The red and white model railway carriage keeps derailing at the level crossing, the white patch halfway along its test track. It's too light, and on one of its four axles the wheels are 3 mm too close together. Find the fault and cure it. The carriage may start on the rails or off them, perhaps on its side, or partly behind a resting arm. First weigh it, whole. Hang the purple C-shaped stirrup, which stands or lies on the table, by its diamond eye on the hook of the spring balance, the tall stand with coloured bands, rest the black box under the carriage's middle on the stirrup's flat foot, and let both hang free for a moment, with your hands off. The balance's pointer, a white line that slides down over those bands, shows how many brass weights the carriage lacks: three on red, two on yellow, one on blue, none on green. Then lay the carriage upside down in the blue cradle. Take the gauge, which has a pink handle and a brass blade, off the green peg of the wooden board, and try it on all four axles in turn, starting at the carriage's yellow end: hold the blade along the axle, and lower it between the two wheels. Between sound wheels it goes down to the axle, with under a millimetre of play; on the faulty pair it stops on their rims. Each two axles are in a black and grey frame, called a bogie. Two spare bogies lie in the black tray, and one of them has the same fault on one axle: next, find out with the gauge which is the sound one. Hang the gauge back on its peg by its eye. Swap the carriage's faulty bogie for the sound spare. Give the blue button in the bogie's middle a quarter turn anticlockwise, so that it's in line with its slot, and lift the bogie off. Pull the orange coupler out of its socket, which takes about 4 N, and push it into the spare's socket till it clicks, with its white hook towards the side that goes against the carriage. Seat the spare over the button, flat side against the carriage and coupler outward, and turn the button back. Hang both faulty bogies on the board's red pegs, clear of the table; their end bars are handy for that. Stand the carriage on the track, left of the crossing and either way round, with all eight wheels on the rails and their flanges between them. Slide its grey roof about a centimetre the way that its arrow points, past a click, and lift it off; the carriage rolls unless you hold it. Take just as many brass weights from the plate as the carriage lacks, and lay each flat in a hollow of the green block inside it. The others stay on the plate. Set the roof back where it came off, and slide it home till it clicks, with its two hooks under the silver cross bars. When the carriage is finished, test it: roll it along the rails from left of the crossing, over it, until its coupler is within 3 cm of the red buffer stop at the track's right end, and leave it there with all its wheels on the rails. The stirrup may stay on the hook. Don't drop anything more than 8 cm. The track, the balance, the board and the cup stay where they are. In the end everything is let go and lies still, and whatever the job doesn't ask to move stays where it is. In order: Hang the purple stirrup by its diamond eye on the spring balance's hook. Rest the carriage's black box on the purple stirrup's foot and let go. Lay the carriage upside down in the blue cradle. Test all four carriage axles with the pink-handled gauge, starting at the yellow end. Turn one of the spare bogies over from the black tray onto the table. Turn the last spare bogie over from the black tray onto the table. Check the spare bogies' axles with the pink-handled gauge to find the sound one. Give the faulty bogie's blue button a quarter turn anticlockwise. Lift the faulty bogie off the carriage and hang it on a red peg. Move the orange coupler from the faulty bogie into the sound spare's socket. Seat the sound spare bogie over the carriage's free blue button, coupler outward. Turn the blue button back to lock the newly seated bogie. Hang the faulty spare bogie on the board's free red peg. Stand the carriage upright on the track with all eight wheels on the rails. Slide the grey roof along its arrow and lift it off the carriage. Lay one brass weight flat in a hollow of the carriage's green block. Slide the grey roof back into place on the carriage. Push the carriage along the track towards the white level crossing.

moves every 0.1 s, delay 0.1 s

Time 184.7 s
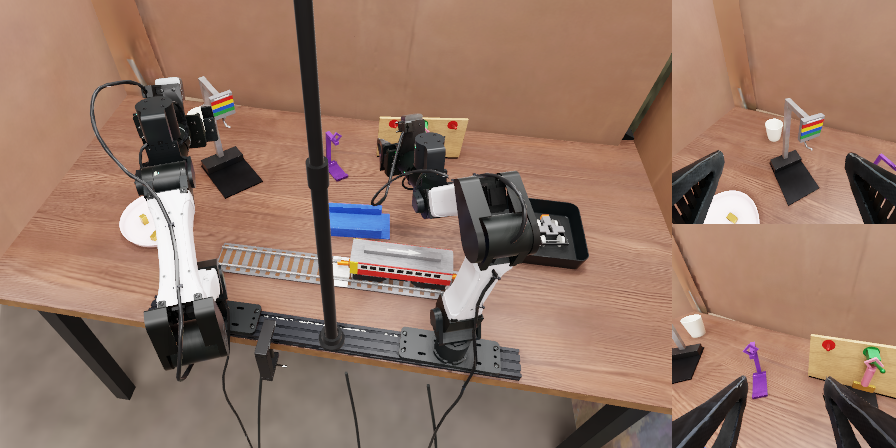C549 R528672471465518592594505535055 L422635445485517597599500515089

R467511527503491497500 L493486498503495501500
R466513526503491497500 L496490499502497501500
R465515524503491497500 L497490499
R465517522503492498500 L498490499
R467517520503492498500 L498490499
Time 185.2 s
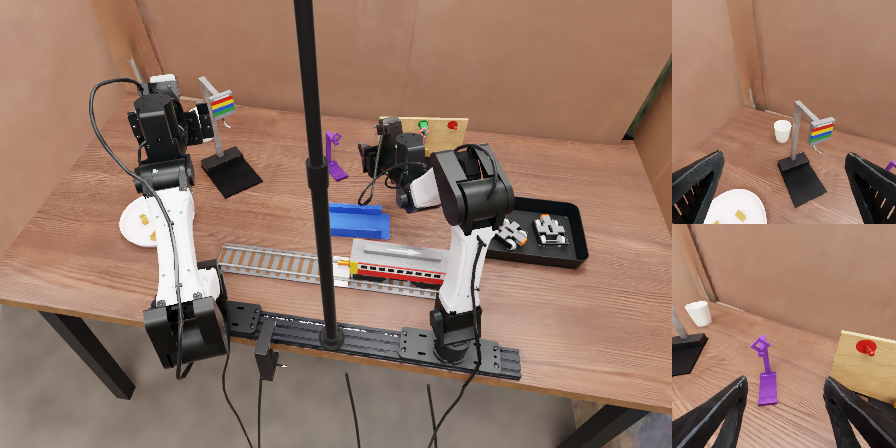C549 R517683480457520588590502543055 L420634445481517597598501519089

R475509514503494499500 L498490499
R478505514503495499500 L499490499
R478501515504495499500 L500490499
R478502516504495499500 L499492499
R480503513503496499500 L499496500
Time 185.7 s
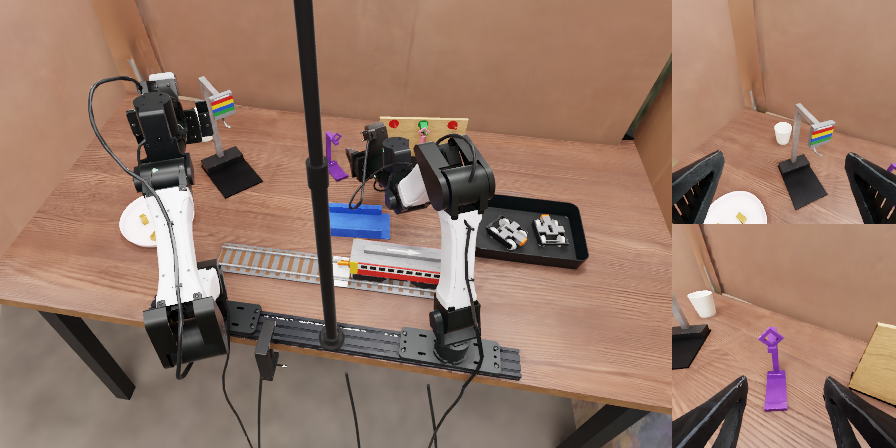C549 R510690484454522586588501547055 L420632445481516597598501519089

R482501512503496500500
R485496509504497500500
R487493510504497500500
R487493511504498500500
R486493513504498500500
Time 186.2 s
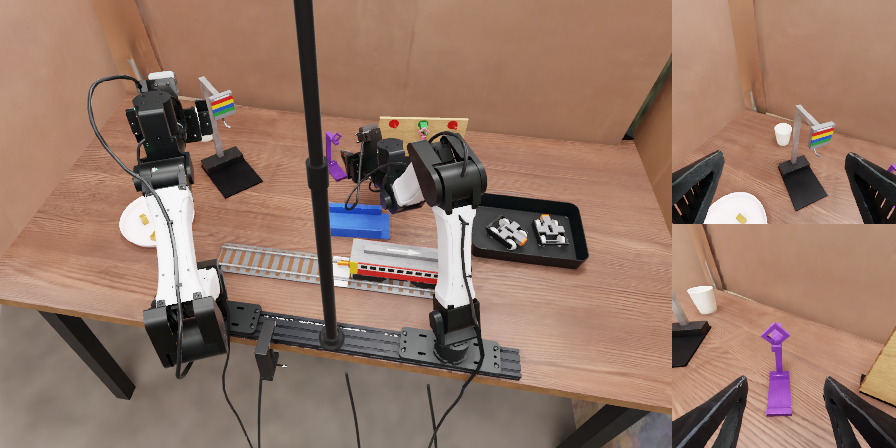C549 R508692487453522586588501548055 L420632445481516597598501519089

R486495512503498500500
R487495513503498500500
R488495510503498500500
R490496507
R491496505
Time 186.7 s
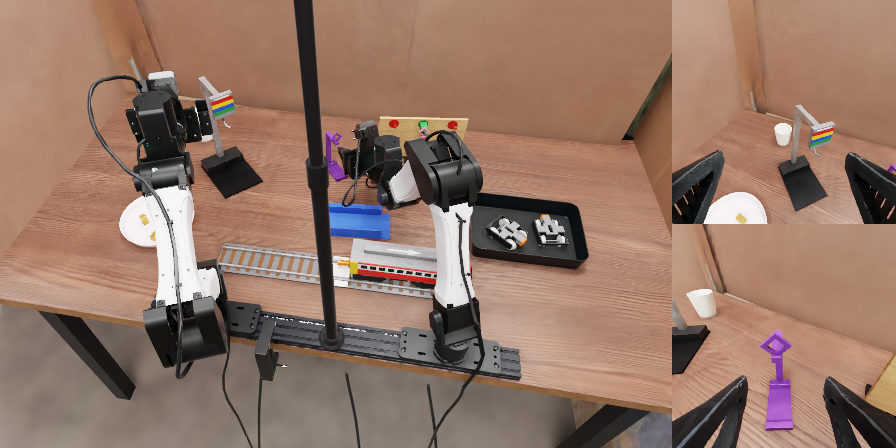C549 R506692489452521585587501549055 L420632445481516597598501519089

R491495505
R491495505
R491495505
R493496504
R496498503
R498499502
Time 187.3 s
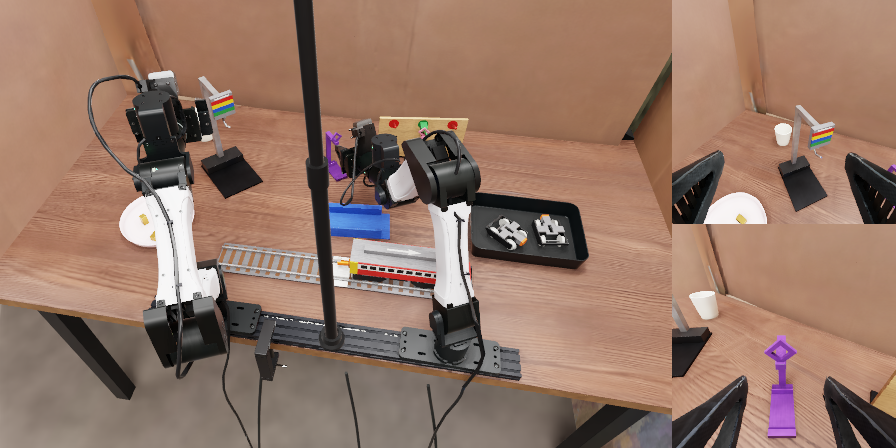C549 R504691490451519585587500550055 L420632445481515597598501519089

hold
hold
hold
R494501506
R489503512
R487505516
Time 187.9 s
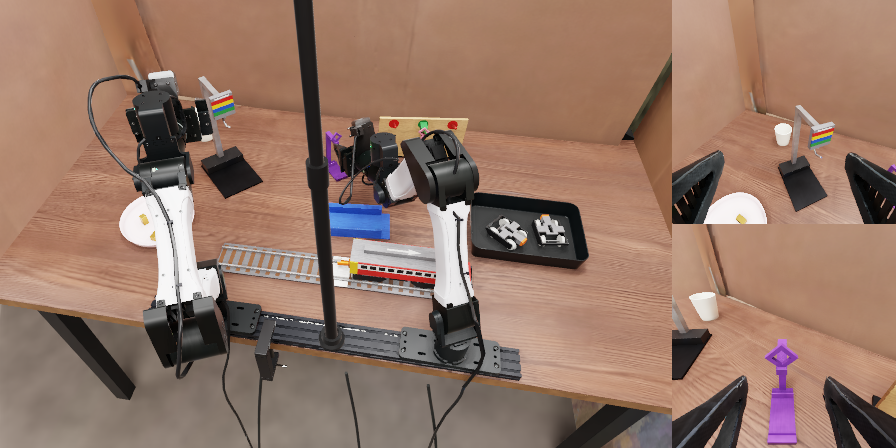C549 R502691492450518585586499551055 L420632445481515597598501519089

R488507517499499500500
R492505516
R494503514
R495502510
R496502509
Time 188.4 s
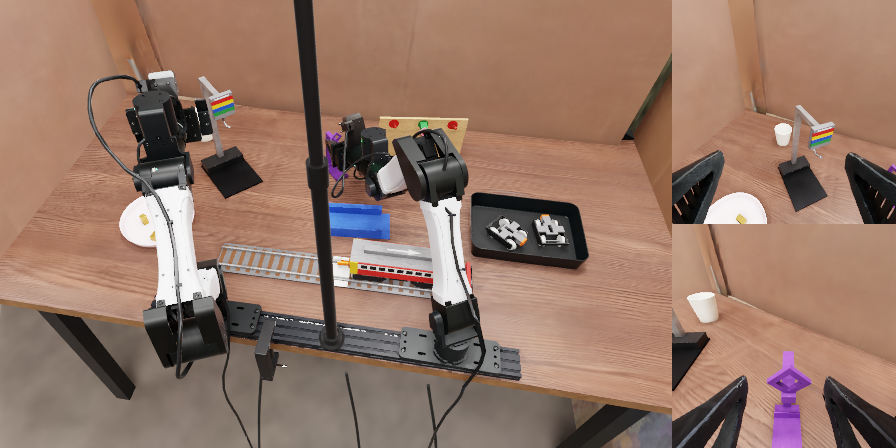C549 R497693499449519584585499552055 L420632445481515597598501519089

R498503505
R501503503
R502502501
R502501501
R502501501499502500460
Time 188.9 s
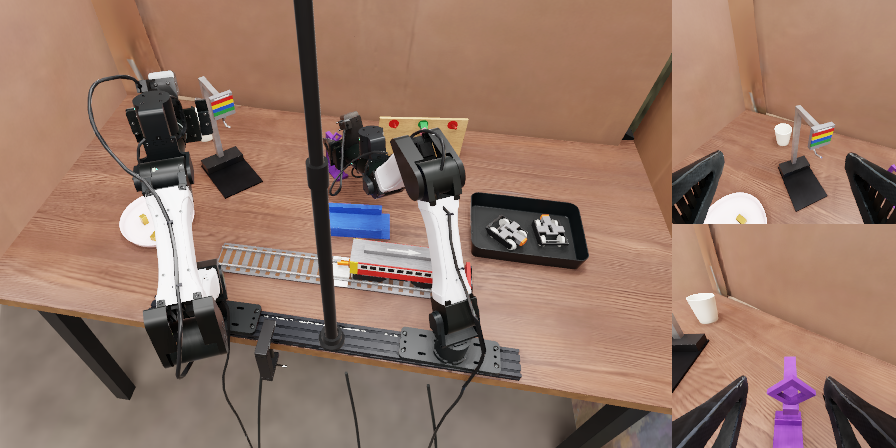C549 R496693500449519584585499552055 L420632445481515597598501519089

R502500501499502500460
R502500501500501500466
R502500501500501500468
R502500501500501500468
R502500501500501500468
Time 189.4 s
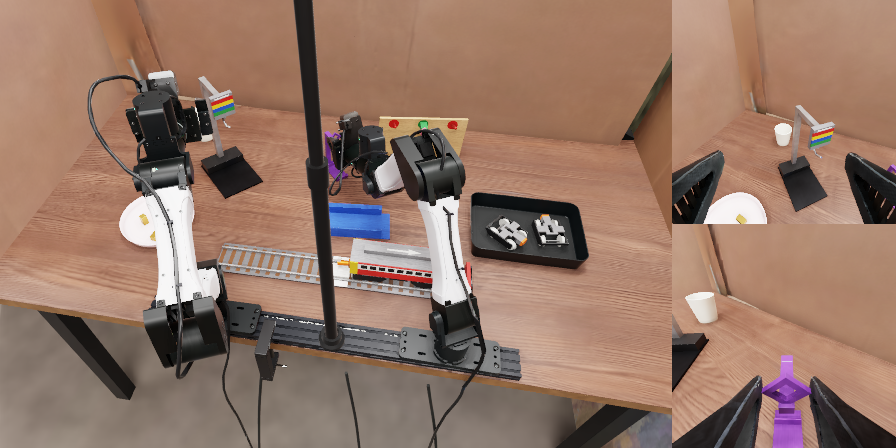C549 R496694500449519584585499552033 L420632445481515597598501519089

R502478500502501502490
R502456499503501503490
R492446493503501502490
R481437488504500503490
R468441483505499503490
R462450480505498504490
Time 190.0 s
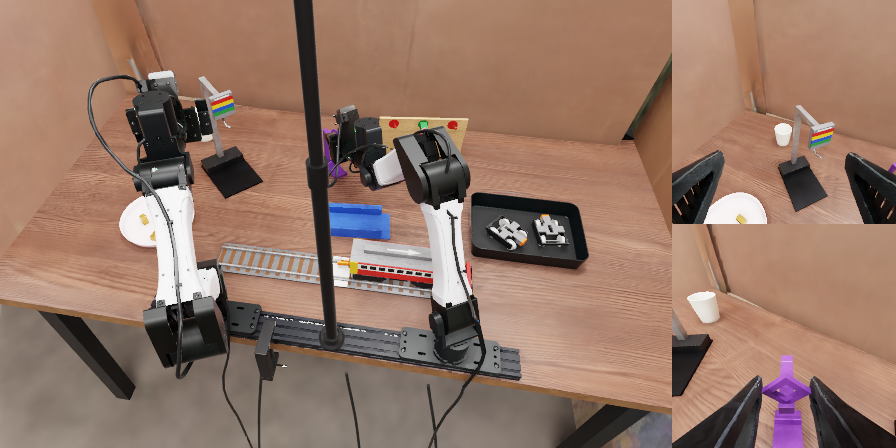C549 R492686496450524583585500552033 L420632445481515597598501519089

R463461480503499503490
R465467480502500503490
R466465481503500503490
R466461481503500504490
R467466483502501503490
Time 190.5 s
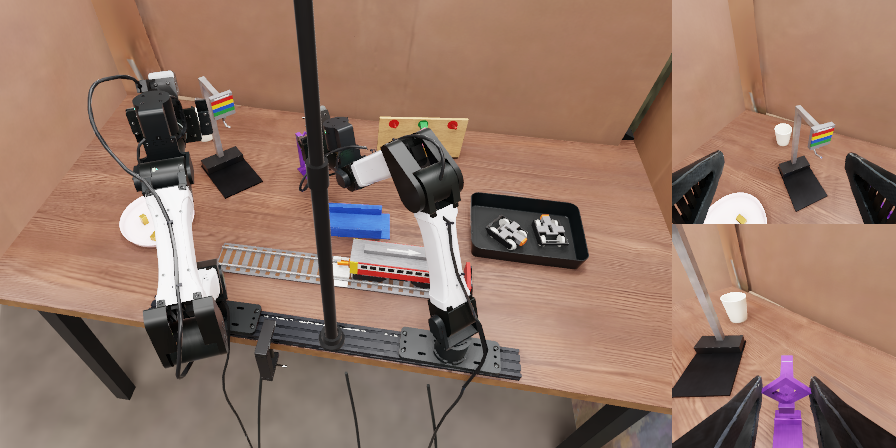C549 R475685487447529580583499556033 L420632445481515597598501519089

R467473484501501503490
R467480484501501502490
R477482490
R477482490501501502490
R474482488499501502490
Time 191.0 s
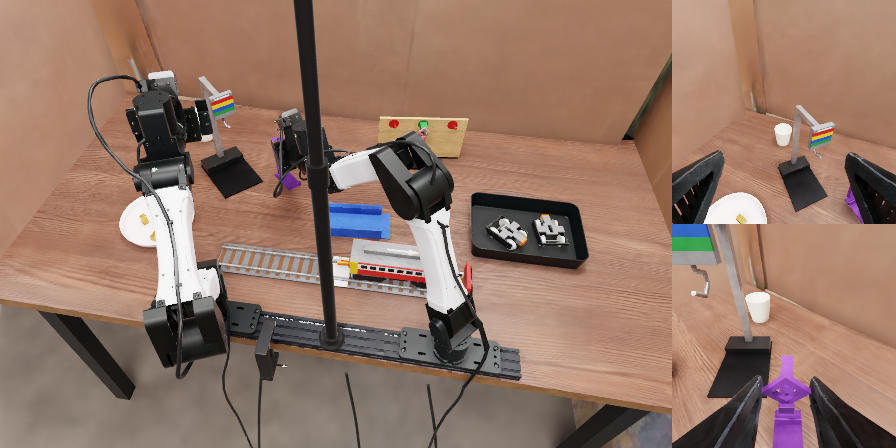C549 R461682480446531578582499557033 L420632445481515597598501519089

R467482484
R474484488500500503490
R477487491
R482491495
R481490495500502502490
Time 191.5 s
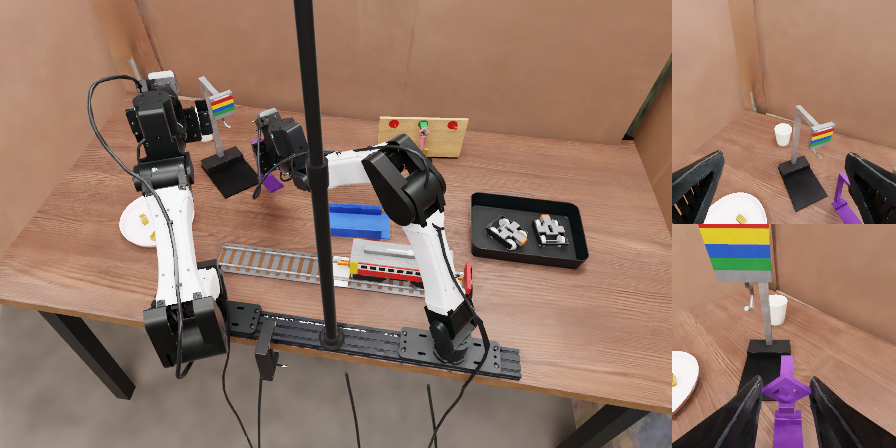C549 R451678474446533578582499557033 L420632445481515597598501519089

R481489493499500502490
R484489494
R489489497
R491491501
R492493504
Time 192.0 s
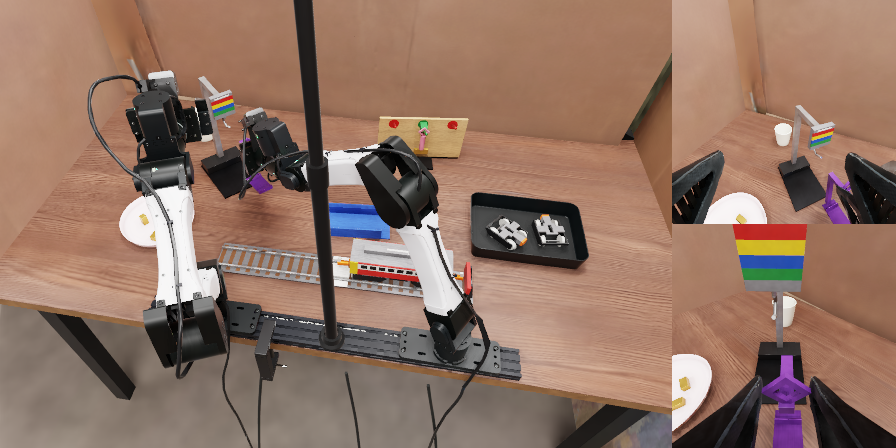C549 R444676471446534577581499558033 L420632445481515597598501519089

R492493506
R491493506
R491492505
R492493504
R494493502
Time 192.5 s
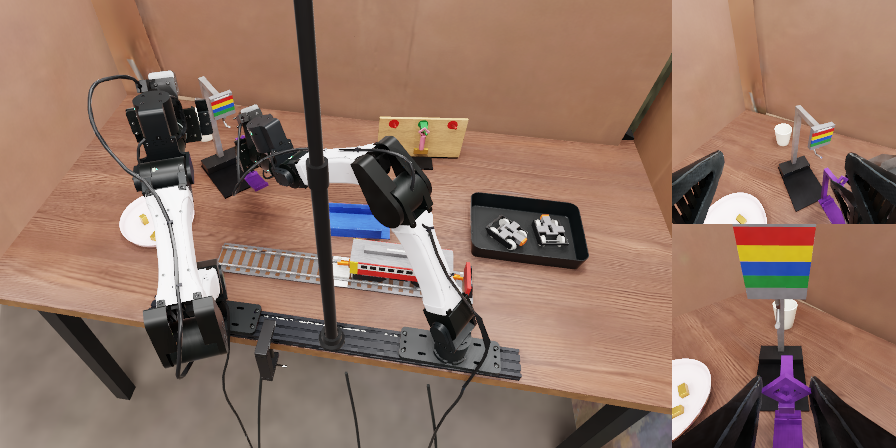C549 R442676473446534577582499558033 L420632445481515597598501519089

R496494501
R497494500
R498495500
R498495500
R498495500
R498495500
R498496500
